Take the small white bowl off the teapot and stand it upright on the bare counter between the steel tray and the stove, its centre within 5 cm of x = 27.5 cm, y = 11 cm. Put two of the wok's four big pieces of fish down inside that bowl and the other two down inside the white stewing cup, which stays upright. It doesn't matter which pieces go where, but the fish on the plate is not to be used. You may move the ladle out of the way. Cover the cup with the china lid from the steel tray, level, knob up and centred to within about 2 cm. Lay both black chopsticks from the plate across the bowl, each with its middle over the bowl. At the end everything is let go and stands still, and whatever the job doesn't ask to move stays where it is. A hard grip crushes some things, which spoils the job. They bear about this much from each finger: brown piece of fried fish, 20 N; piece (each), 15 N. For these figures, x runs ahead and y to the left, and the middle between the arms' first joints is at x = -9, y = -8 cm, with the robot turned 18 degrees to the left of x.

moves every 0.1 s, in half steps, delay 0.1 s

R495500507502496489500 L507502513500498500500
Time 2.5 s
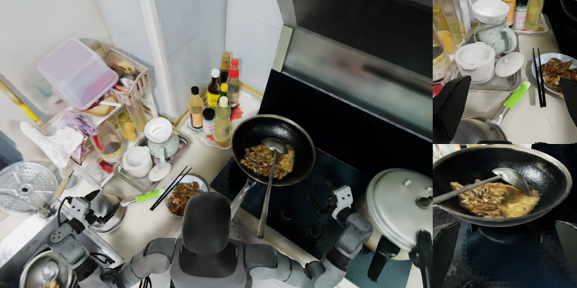C558 R588702335457527586590505544082e578705268 L416704327550529582586497449082e424711264

R492498512502490479500 L513504524498496502500
R484498521503484461492 L528508544497494505500
R478496526505478450493 L537512556495492505500
R477498531506476446490 L545514569495492505500e492502524
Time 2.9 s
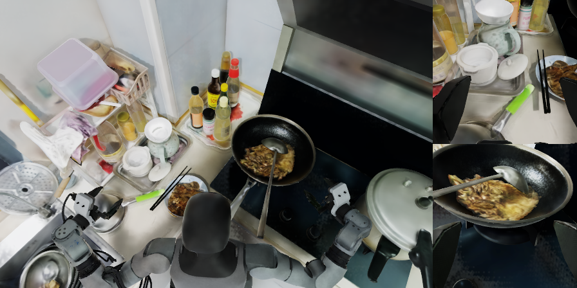C558 R586702338456532584587492549077e579704269 L418705332546530584588498452082e423712265

R475498531508474444494e508464509 L548516574493490505500e490500532
R477500531505474442491e508460509 L551518578493490505500
R475496531508474444494 L549518578493490507500
R478494533508474448492 L549522576491490508500
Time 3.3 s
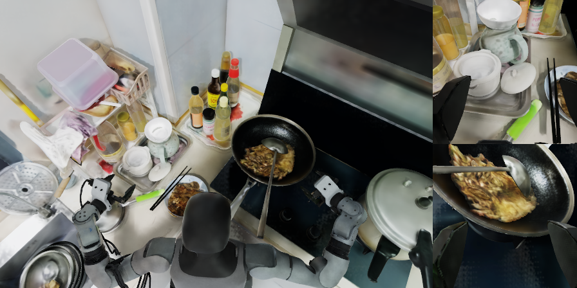C558 R582701344456546577568460562065e580698271 L427707347538534586591500459082e422713273

R480498532508476446495 L548522574491490506500
R482500532506474446492 L548524574491488506500
R482502532506474446495 L548526574489488508500
R482504532507472448493 L548526574488492514500
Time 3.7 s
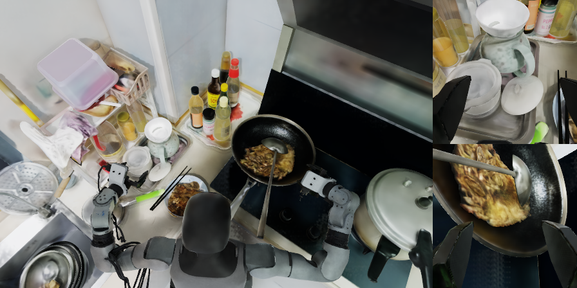C558 R578701349459555573544442569057e581694275 L433709359532537588594502465082e421713283

R484508532505470448495 L548526572485496519500
R484510532505468450494e495446527 L541524568482500524492
R483512530503468451500e491440528 L540522564479504528492
R483516528501466453495 L530522551478508533490
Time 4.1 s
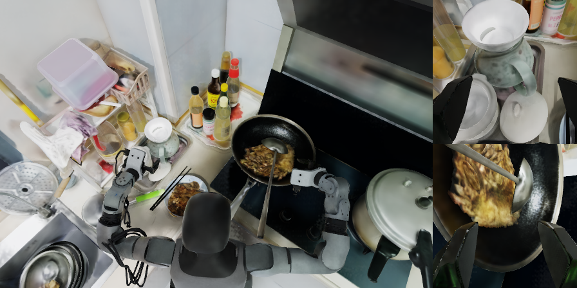C558 R575701354466565567509431572049e581687281 L442711372526545586593511466077e421708297

R481518530500464455500 L524524542478510535494
R491536526494466454495 L514524530478510535491
R494548523489468451500 L507518527478510537493
R496542523489466451500 L502514522478510537491
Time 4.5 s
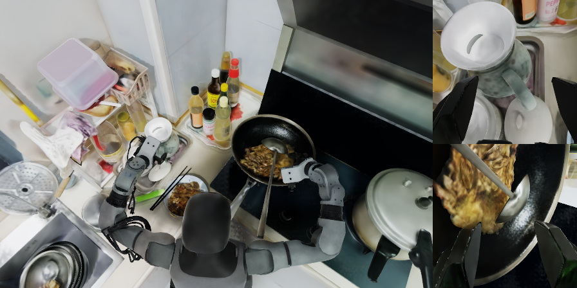C558 R569702361468572562474431567044e579685289 L449712379525558578587523456066e424699308

R495532525491464451500 L500512520480510536494
R493530526493462452500 L502512520482512536491
R492530524493462452500 L502506520484512535493
R490528524494460454494 L502500522484512535491
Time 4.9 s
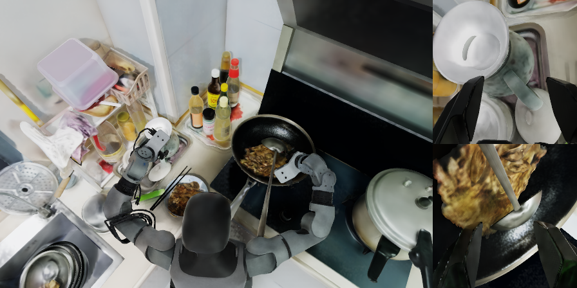C558 R566708366477583551437447557043e575687303 L451713383518571568575535444054e429691316

R489526527494460454494e460470556 L502498522484512535494
R489526527492460455495e455462553 L500496522487512531492
R490528524492462455500 L500494520491510528495
R491528518491470463500 L499492516494508521495
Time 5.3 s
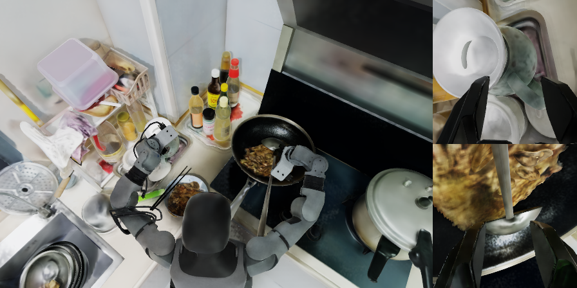C558 R562711372486588545414467539036e568683312 L453714386510580559563541434045e434686321

R498520511493478471500 L501486514497506517500
R501506506497488484500 L498484511502504510500
R501500504499494492500 L500482510505502505500
R500494502 L501480508507500503500
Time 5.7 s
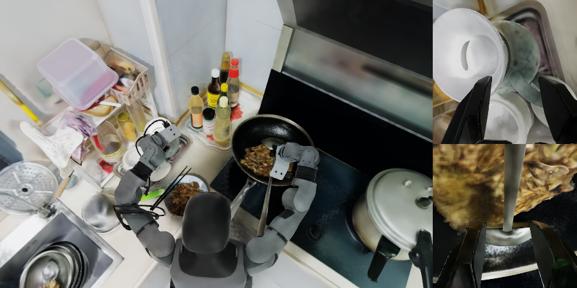C558 R562715373492591540408479532036e563680316 L453714387506583556558542430043e437685323

R497490505 L500480508506500501500
R493488505 L501480508506500501500
R495488505 L501478508508500500500
R495492505 L501484506506500501500
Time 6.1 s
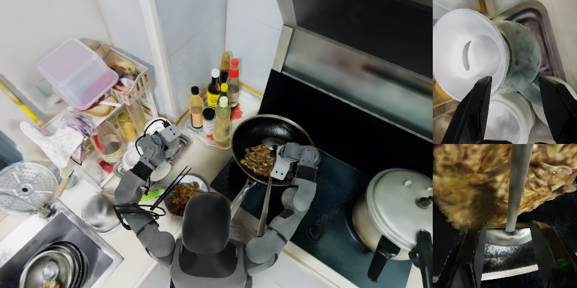C558 R562714373493591540407479531036e562680316 L452713387506582557558543431043e437684323

R496496503 L503490504
L502492502
L502496500
hold
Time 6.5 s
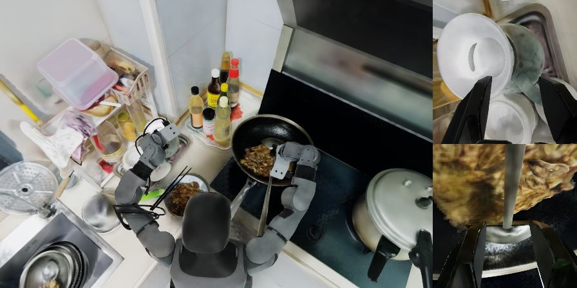C558 R562713373493591541407479531036e562679316 L452712388506581558558544432043e437684323

hold
hold
hold
R499506504 L498514513500500502500
R500514508 L499528525
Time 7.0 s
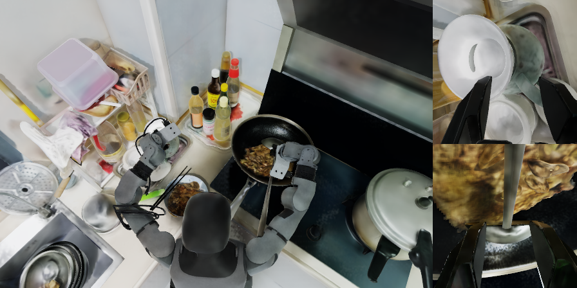C558 R561713373492591541407479531036e562679317 L453712388506581558558545432043e438685323

R502520512 L494540536501500506500
R505522513 L493542538501498506500
R505520513 L494536532
R506518511 L492530524
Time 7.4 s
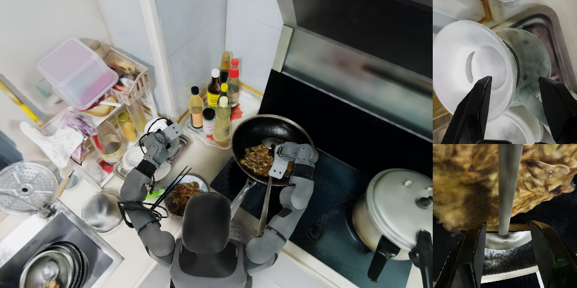C558 R561716375492591541407478530036e561679317 L453718393504581558557546432043e440687325

R507512505 L492516514
R506506501 L495508507
R504502501500502498465 L496504501500500502460
R504502499500502498465 L498502500500502502460
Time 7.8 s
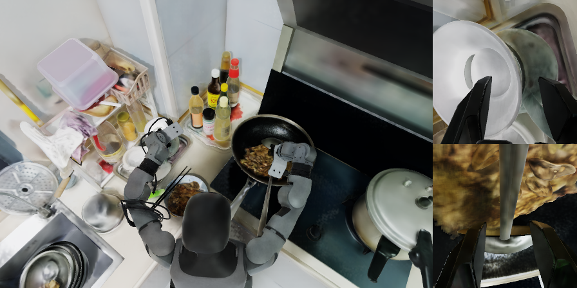C558 R561718376493591541407479530022e560679318 L453721395503581559557547433029e442689327

R504502499500502500478 L498504500500500500472
R500500500500500502492 L498502500500500500491
R502500500500500500492 L498502498
R504502499500500500491
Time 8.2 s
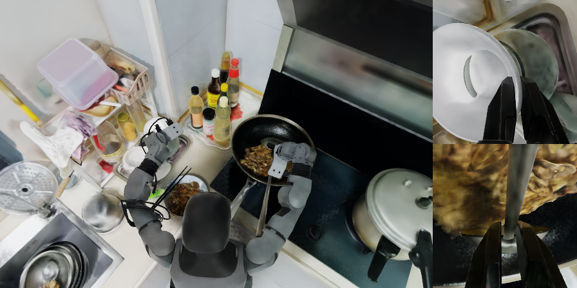C558 R561718376492591541407478531010e560679318 L453721395503581559557547432005e442689327

hold
R504482499502500498491 L498492500
R504466499 L498482500
R504456497509504496491 L498476500
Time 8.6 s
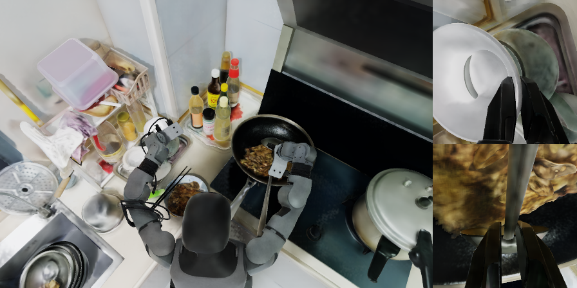C558 R561716376494591541407480530010e561679318 L453721395504581558557546432005e442688327

R504458497515504495491 L498468502
R494450499524502500491 L500468502
R481436506533498500491 L503466504
R486434503536500497491e544502453 L503462504
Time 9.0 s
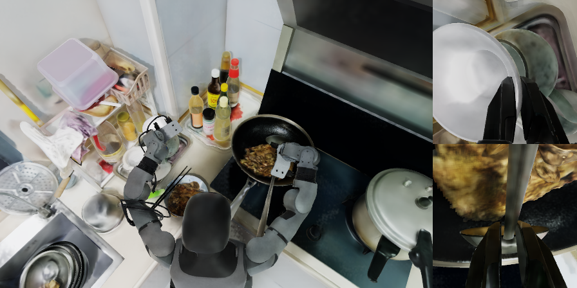C558 R564710375500587549407482532010e566681313 L452717395504581558557546432005e443686327

R492430500540500495491e543494449 L501456504
R492442500533500494491 L500460502
R484460499526498497491 L500466502
R488466502518500501491 L503478504
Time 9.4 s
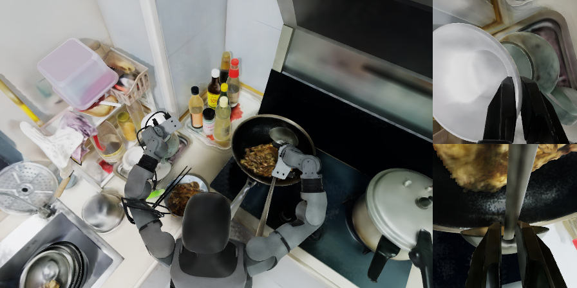C558 R564702374506577563406483530010e572681307 L452711395504581558558545432005e444684327

R493474503511500504491 L503484504
R494484503505500505491 L503490504
R498488502505500505491 L503488504
R498488502505500503491 L503488504
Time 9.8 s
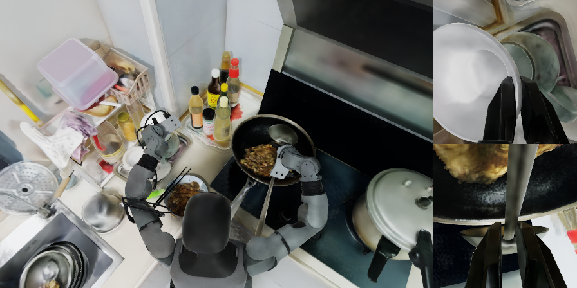C558 R563701374506575566406482529010e573681305 L452711395504582558558545432005e445683327

R498488502505500503491 L503490504
R500492502 L502492502
R500494502 L502496502
R500496502 L500496502
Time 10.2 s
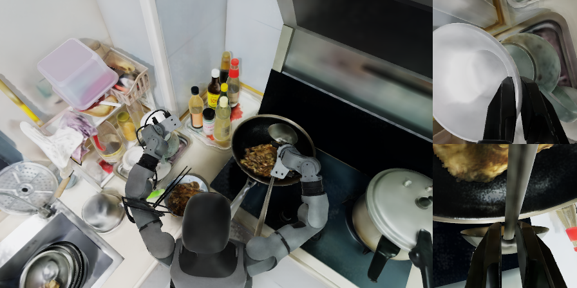C558 R563700374505574567406480528010e573681305 L452710395503581558557546432005e445683327

hold
hold
hold
hold
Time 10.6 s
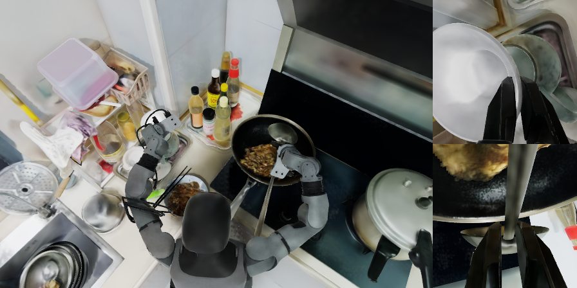C558 R563699374504574567406480528010e573680305 L452709395503581559557547432005e445683327

Re501474486
Re499448474
R504510497e494430467
R499532496490500502491e485430472
R509534494491504504491e477430476
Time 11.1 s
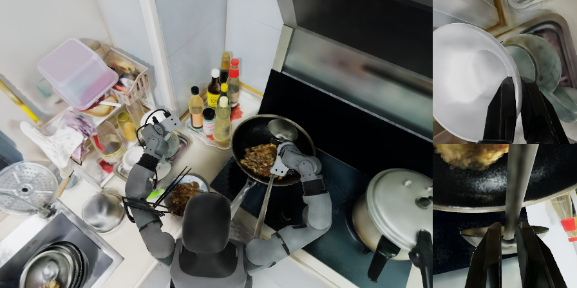C558 R561696375504572569405482525010e571672302 L452709395503581559557547433005e445683327

R519530494493508505491e482446479
R529524493495510507491
R515510495501506508491
R501484504510500508491
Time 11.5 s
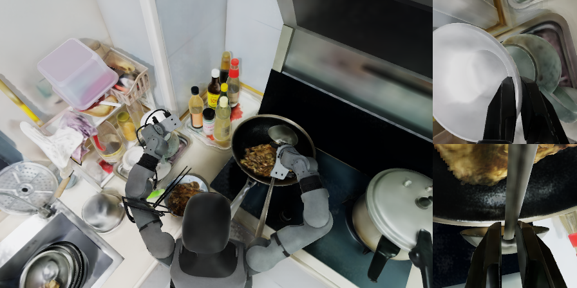C558 R564702373507577564406483530010e569665300 L452709395503581559557547433005e445683327

R495478505509498504491
R499482504507500503491
R504488501
R506494499
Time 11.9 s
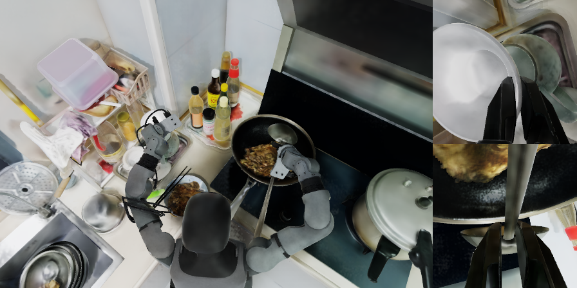C558 R563699374504574567407479529010e569664299 L452709395503581559557547433005e445683327

R504498499
hold
hold
hold
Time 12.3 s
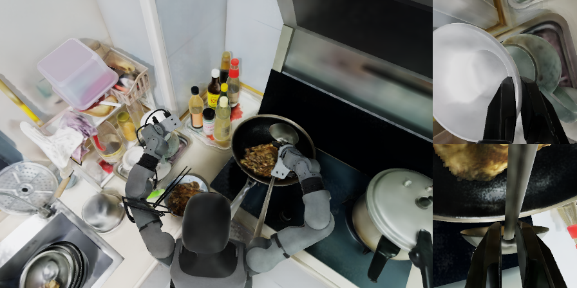C558 R564699374505574567407479529010e569664298 L452709395503581559557547433005e445683327

hold
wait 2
R526500489500504500491 L521502490498506500496
R553500480500508500491 L539504479498514502496
R593500462498514498491 L572506460496524503496
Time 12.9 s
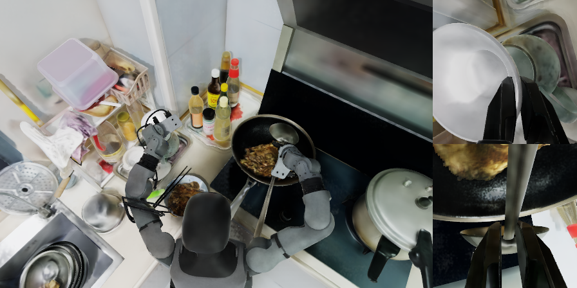C558 R566699373504574568407478530010e570665297 L455709394504581559554548430005e444683327

R624502454497522496491 L590510449494530501496
R634504446497522496491 L605514442492534500496
R638506446497522496491 L607516439492534500496
R638510444495522497491 L607528439492534500496
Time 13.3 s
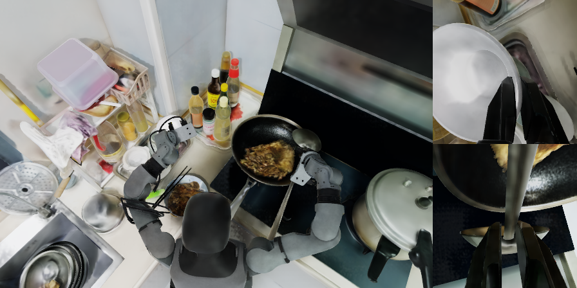C558 R588698365513573567412478542010e573667292 L471711386514583554539546420005e444684327

R636512444495524497491 L605540442494534501496
R613536452495520497491 L592560448494528499496
R594562458493516497491 L583572454496524499496
R556596475496508499491 L564588464498518498496
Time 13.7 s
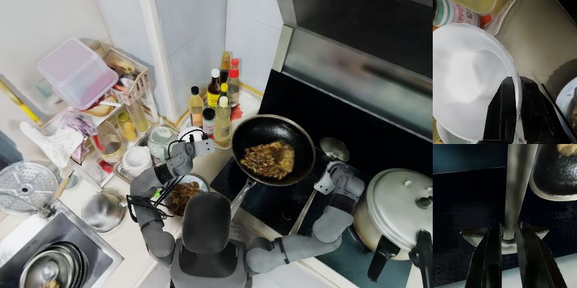C558 R606701358521574565417478551010e574669291 L486719378521585548524544413005e447688329

R534616486 L554594472500514498496
R515636493 L545598479502510498496
R500638502 L542594484504508497496
R504628501 L531578490506506497496
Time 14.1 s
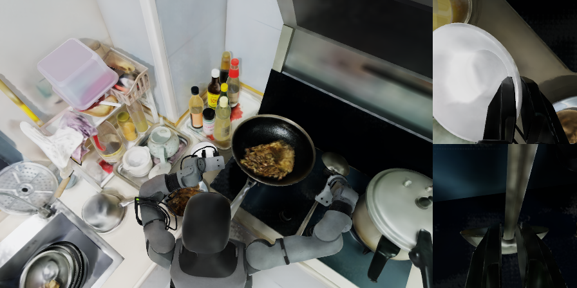C558 R612722354523575562418480554010e576674290 L496737371526586544516541410005e451701330

R506616501 L523562494506506497496
R510582498 L510542500
R511554496504504497491 L504532501
R519518494503506495491 L500516502
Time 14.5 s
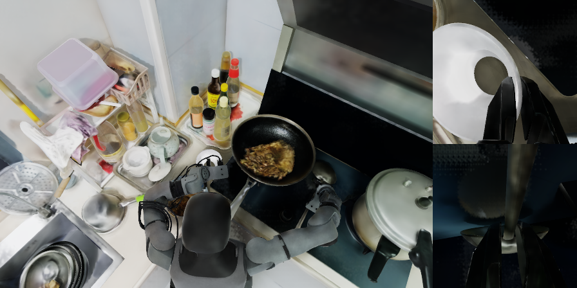C558 R610742356520575563417479552010e576680297 L500749370528585545513543411005e453709328

R517508493 L500508500
R514506485498504498521e504506489 L500504498498500500522
R513508483498504498521e506506489 L500504498498500500522
R511506484496502499517 L499504496498498500516
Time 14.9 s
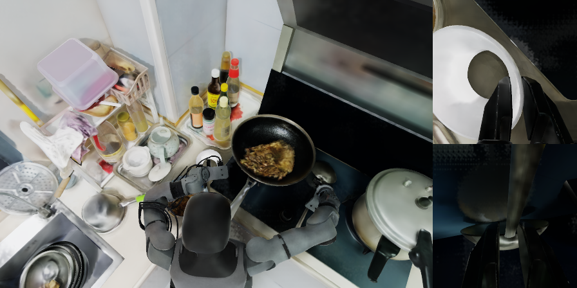C558 R611742357521573565417478552028e577681297 L500749371528584546513544411023e453710328

R509508484494502499500 L501504494
R511508484494502499500 L499504496
R506504489
R505504493
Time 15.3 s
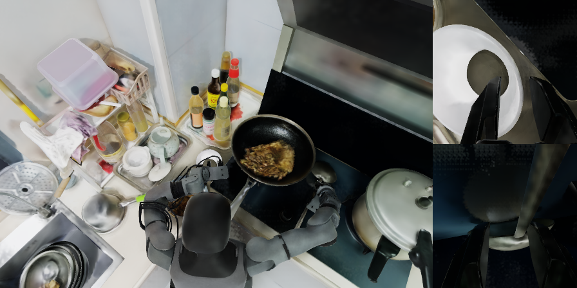C558 R612743355522574564418479553030e577681296 L500749370528585546513543411025e453710328

R501476494 L496486491
R497448496 L491470485
R495406497 L481448477498498498500
R491390494 L474432472497496496500
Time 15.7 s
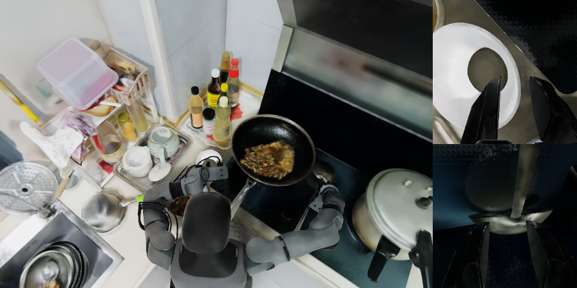C558 R613736355523573564418479553030e577679294 L499746369528585546514543411025e452709328

R485378495493504505500 L460426473492488491500
R479380496489510508500 L449428475489480486500
R464400505486518513500 L437434479486474482500
R452418513485522517500 L432436482488472480500
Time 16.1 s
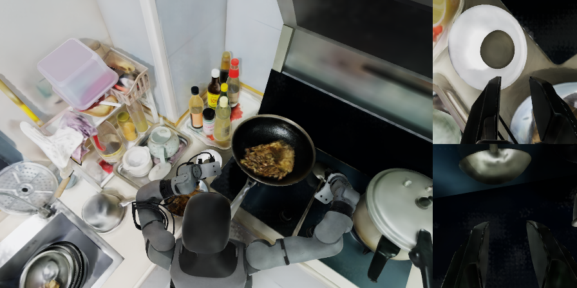C558 R611711355526575561423479560030e576672290 L490732366528584546526539412025e445702327

R426450530486526521500 L431450480486476482500
R412466541490528522500 L435462478485480483500
R397484548492530524500 L432474484487480484505
R385490558492530524500 L426480487489482484505
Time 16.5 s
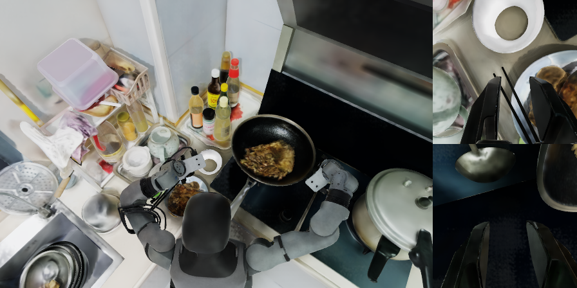C558 R602705359528582550435478573030e573669295 L478725363529585545541532414026e436696322

R377508562492534522500 L421486488491484485507e438468432
R375526560490538522500 L417486489491486485505e443462423
R380548555490544520507 L414492486489486486506
R382556555490546520507 L414496488489486484500
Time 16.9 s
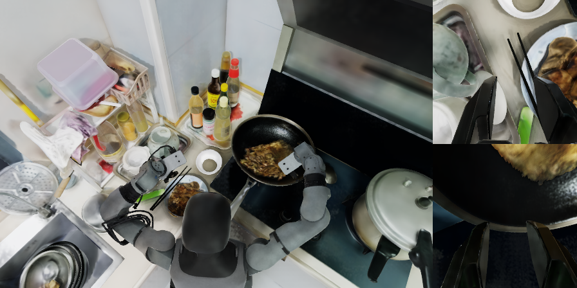C558 R580710370529589536457479588033e565669307 L461722361530585544554523419035e425690310

R388558552492548520508 L413492490491486485506
R391554551492548520500 L416488495493486485500
R418536542495542515500 L435488498498488490500
R441520533498534513500 L447494500499490492500
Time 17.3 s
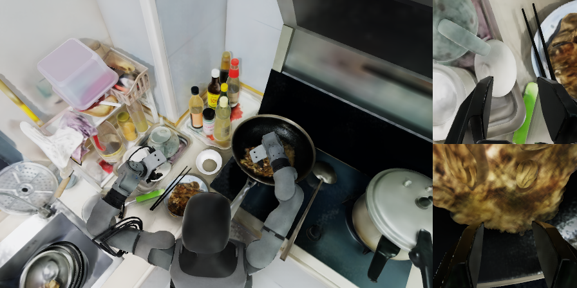C558 R560723378529593520480485597041e552675321 L446721360532585543562516423040e421686300

R473502519502522510500 L473498499497494494500
R492492512505512505500 L486500499
R503488504505504503500 L494502499
R496492503 L492502500
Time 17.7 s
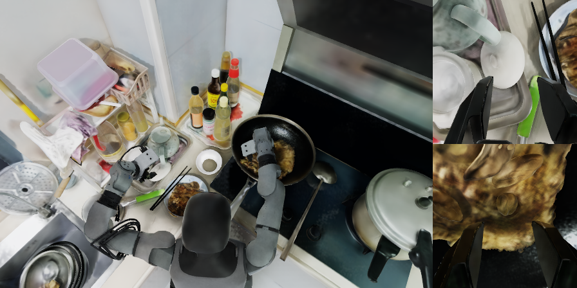C558 R557724380528594518490484598041e544680325 L444720360533584542563514424040e421684298

R494492503 L492500500
R493490505 L494502499
R495490505 L494502499
R496494503 L496500499
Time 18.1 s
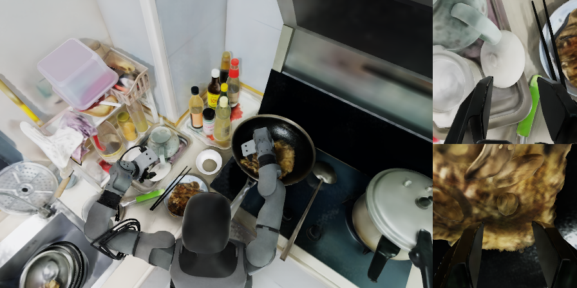C558 R557723380528594518490484598041e544680325 L443720360533584542564513424040e421684298

R498496500
hold
hold
hold
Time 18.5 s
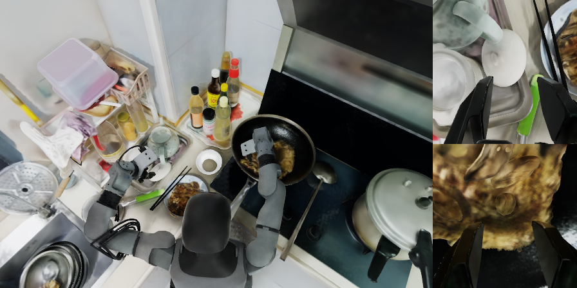C558 R557723381527594519490484598041e544680325 L443720360533584543564513424040e421684298

hold
R509516502500494498500
R513532506500490498500
R513544506498488498500
R513544506500492498500
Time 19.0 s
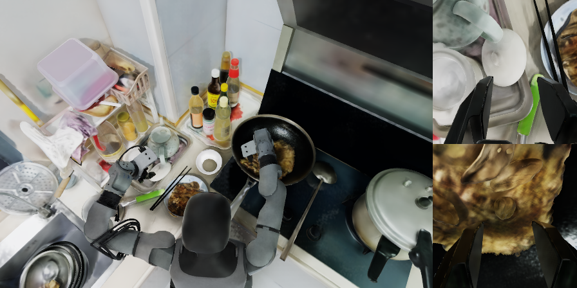C558 R558727381526595520486483598041e545681325 L443720360533584543564513425040e421684298

R509536504500494498500
R506530501
R504518501
R504512499
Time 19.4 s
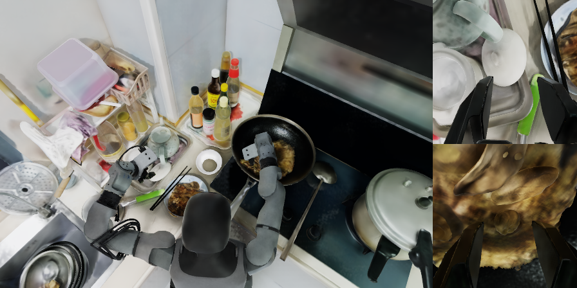C558 R558732382525594521484483597041e545684326 L443720360533584543564513425040e421684298

R504506499500500498495
R506506497498500498495
R504506497498500498494
R506504497498500498494
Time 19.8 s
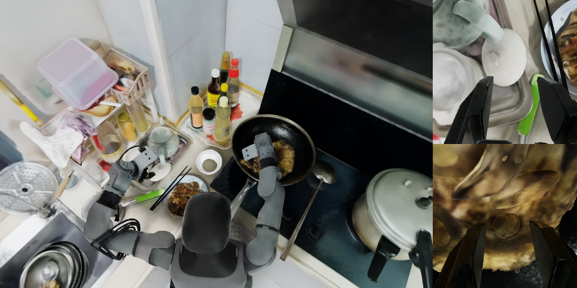C558 R559732382526594521483483597035e545685326 L443720360533584543564513425040e421684298

R504504497498500500494
R502504498498500500494
R502502498500500500494
R498500500500500500494
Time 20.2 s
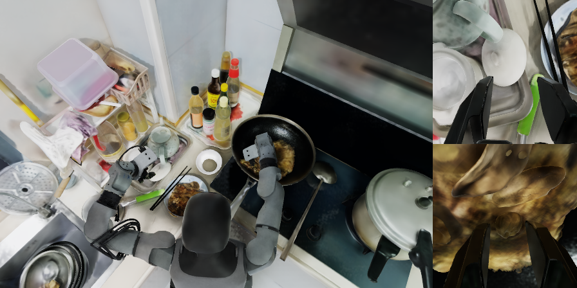C558 R559732382526594520484484597028e545685326 L443720360533584543564513425040e421684298

R496500499500500500494
R494498503502500500494
R500500500500500500494
R500498502500500500494
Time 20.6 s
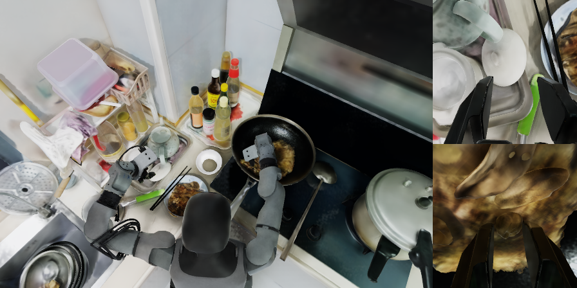C558 R559733382526594520484484597021e545685326 L443720360533584543564513425040e421684298

R498498502500498500494
R502500500500500500495
R502502498500500500507
hold
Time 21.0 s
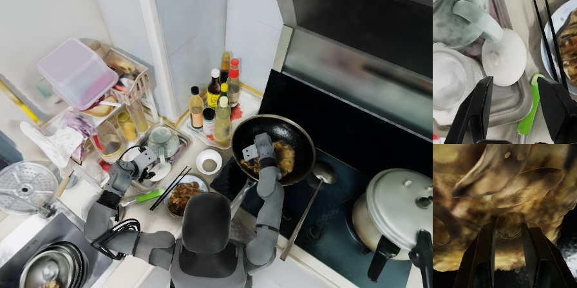C558 R559733382526594520483484597020e545685326 L443720360532584543564513425040e421684298

hold
hold
hold
R498470502
R498444502
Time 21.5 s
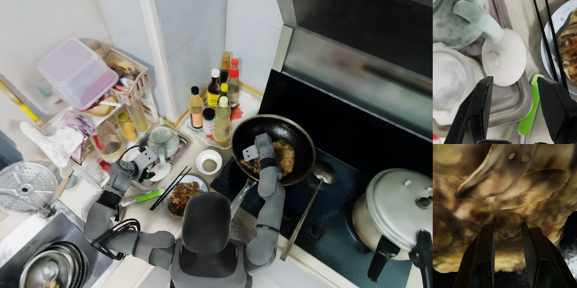C558 R559732382526594521483484597020e545683325 L443720360532584543564513425040e421684298

R488422500504498501500
R473416499507496503500
R436426496513490506500
R406442497518484507500
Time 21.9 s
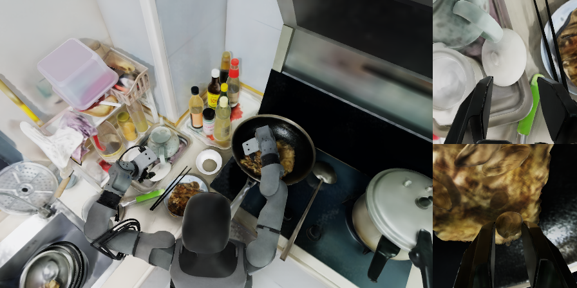C558 R556718383525593525481479596020e545677324 L443720360532584543564513425040e421684298

R383450495524478510500
R367452496526476509500
R361458496527476513500
R357468496528474517500
